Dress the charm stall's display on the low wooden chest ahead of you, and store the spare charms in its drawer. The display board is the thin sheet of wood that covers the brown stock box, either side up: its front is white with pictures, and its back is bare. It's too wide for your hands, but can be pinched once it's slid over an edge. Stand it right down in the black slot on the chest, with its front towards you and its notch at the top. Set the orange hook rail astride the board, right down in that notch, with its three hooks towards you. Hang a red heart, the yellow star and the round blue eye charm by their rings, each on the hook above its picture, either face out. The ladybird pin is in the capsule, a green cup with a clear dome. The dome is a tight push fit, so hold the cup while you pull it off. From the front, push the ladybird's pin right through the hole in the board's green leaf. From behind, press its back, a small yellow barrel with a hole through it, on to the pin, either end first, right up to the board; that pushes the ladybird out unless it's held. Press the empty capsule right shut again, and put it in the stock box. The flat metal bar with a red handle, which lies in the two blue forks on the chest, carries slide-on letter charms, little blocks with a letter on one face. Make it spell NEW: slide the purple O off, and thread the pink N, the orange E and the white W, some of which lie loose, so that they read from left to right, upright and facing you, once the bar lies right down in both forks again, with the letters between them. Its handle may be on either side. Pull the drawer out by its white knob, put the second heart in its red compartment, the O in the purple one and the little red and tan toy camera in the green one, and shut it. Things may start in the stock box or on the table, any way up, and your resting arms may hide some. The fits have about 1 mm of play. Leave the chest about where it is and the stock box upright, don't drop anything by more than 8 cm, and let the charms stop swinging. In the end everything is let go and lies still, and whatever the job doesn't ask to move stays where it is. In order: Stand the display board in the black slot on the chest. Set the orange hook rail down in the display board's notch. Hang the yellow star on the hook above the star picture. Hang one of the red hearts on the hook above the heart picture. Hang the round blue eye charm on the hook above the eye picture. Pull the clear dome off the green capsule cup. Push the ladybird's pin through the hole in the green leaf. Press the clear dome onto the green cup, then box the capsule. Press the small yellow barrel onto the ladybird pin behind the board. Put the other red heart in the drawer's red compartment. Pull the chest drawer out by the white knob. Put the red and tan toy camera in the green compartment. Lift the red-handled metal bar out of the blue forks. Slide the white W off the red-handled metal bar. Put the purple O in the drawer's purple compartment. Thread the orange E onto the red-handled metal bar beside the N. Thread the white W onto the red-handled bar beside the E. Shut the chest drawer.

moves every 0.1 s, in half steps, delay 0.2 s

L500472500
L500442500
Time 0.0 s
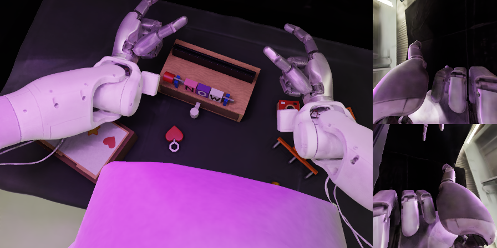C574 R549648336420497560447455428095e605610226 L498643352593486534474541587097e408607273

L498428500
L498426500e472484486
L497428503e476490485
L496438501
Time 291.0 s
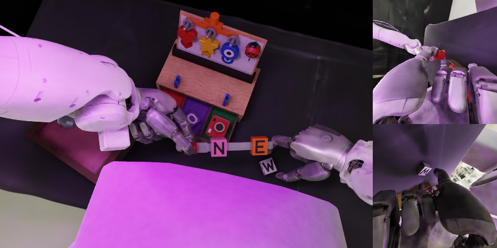C574 R554684280453587485531501405047e599573244 L503652282558541430499586550018e426549278

R500510500
R498510500
R498510499
R498508499e517518484
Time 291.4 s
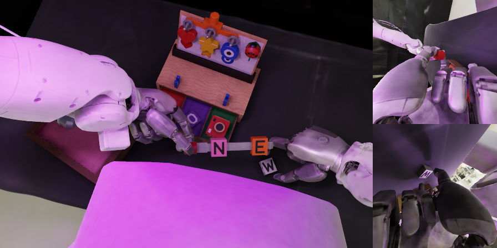C574 R554687280453587485531501405047e602577241 L503652282558541430499586550018e426549278

R498506500e520518479
R500508500
R498508500
R498506500
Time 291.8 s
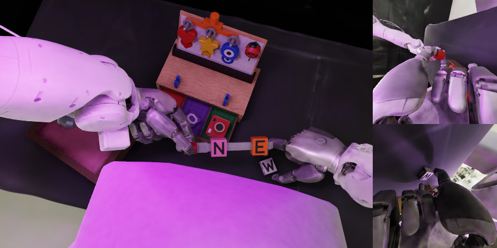C574 R553688280453587485531501405047e604579240 L503652282558541430499586550018e426549278

R498506500e510512489
R498506500e511514487
R500506498
R500506500
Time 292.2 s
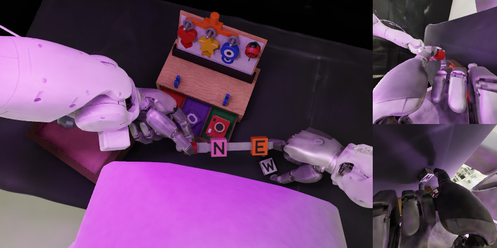C574 R553690280453587485531501405047e604581239 L503652282558541430499586550018e426549278

R498506500
R498506499
R498506500e506512492
Re506510490
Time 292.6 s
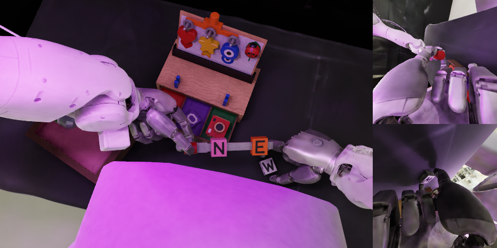C574 R553691279453587485531501405047e605583238 L503652282558541430499586550018e426549278

hold
hold
hold
R500500500500498500460
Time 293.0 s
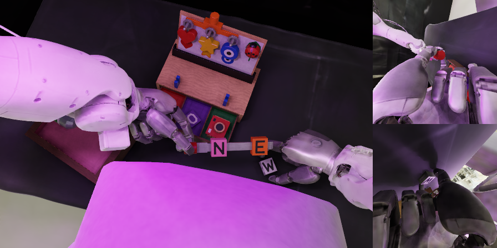C574 R552692279453587485531501405047e605584237 L503652282558541430499586550018e426549278

R500500500500498500460
R500500500500500500471
R500500500500500500471
R500500500500500500471
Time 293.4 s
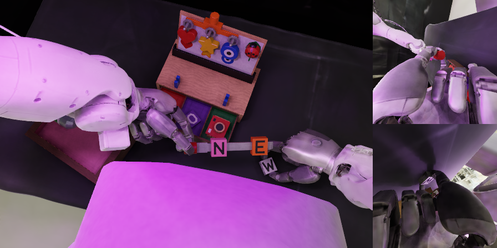C574 R552692280453587485531501405031e605584237 L503652282558541430499586550018e426549278

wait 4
R500464500
R500430500
R503454503
R502490501
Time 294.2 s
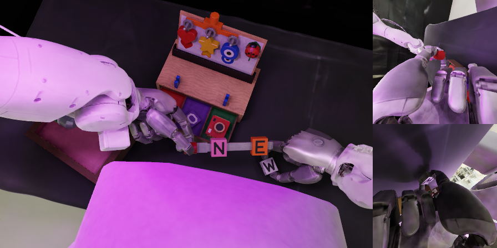C574 R552684279453587485532501405031e607580236 L503652282558541430499586550018e426549278

hold
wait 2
L486502501492494500490e485506499
L449504500470482497490e451520491
L414504494451470493490e415536482
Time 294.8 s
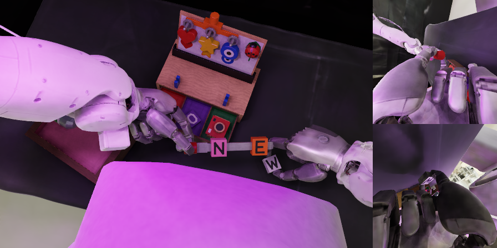C574 R552683279453587485531501405031e608577234 L502652282559540430499588548018e422551277

L404500484441464488490e400544469
L416496477447468484490e411544466
L446498482466480488490e442530473
L478498493486492495490e477512489
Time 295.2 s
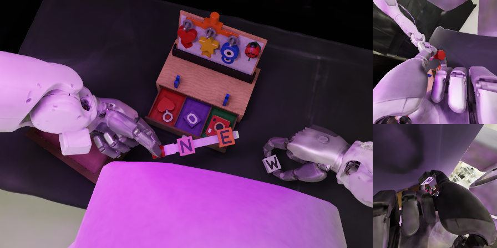C574 R552683279453587485531501405031e608577234 L483652279577507436499599510018e408557274

hold
hold
hold
hold
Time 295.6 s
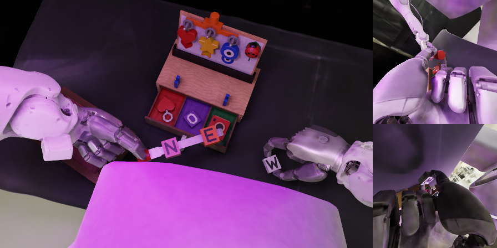C574 R552683279453587485531501405031e607576234 L480652278579502439501600504018e403560271

R469460532500504502490e497482503
R403372583501508504490e487440505
R359310590e480410503
R388348546501500498490e481426498
R455436511e491468498
R492488502
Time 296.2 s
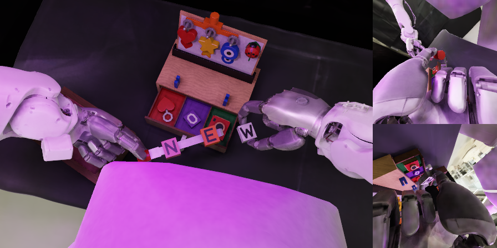C574 R530653294452587487528501404031e605565235 L480652278579502439501600504018e403560271

hold
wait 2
R498500499
R495500497
R493498498
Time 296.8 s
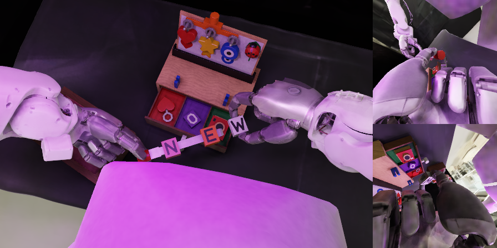C574 R529652294453587487528501404031e604562235 L480652278579502439501600504018e403560271

R494498499
R494500499
R493500498
R493500498
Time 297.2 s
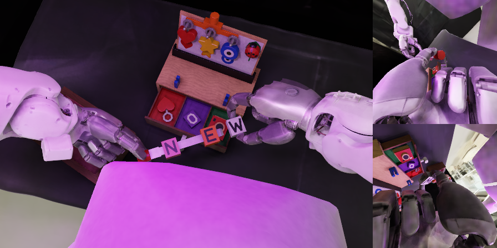C574 R527651293453587487528501404031e604562235 L480652278579502439501600504018e403560271

R493500498
R493500498
R493500498
R493500498
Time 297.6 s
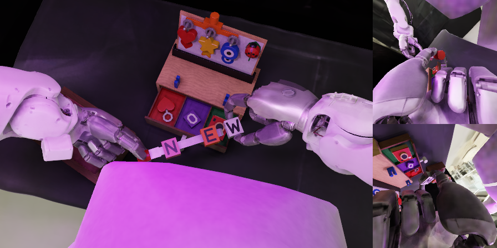C574 R526651293453587487528501404031e603562236 L480652278579502439501600504018e403560271

R493500498
R493500498
R493500498
R493500498
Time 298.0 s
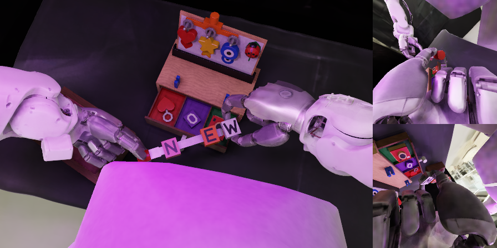C574 R525651292453587487528501404031e603562236 L480652278579502439501600504018e403560271

R493500498
R493500498
R493500498
R493500498
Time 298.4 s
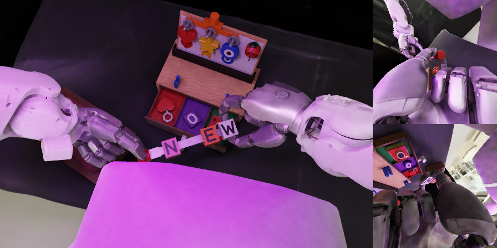C574 R524651292453587487528501404031e603562236 L480652278579502439501600504018e403560271

R493500498
R493500498
R493500498
R496500499
